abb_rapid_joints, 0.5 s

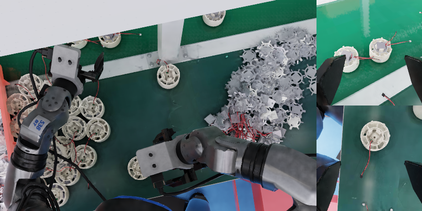R joints -109 -51 102 -27 59 24 34, 170 2 104, -25 40 -88, 86 50 -2, 75. L joints -23 41 9 -19 -47 55 16, 364 218 107, 89 -6 -45, -6 -100 1, 70. Camera 125 0 917, 19 4 -98, 23 -97 0
T_ROB_R: MoveAbsJ [-108.8,-50.9,101.6,-27.4,59.2,24.1,34.1], vmax, fine, tool0;
T_ROB_R: g_MoveTo 74.8;
T_ROB_L: MoveAbsJ [-22.5,40.5,9.2,-19.1,-47.0,55.4,15.6], vmax, fine, tool0;
T_ROB_L: g_MoveTo 70.2;

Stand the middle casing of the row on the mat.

Stop;
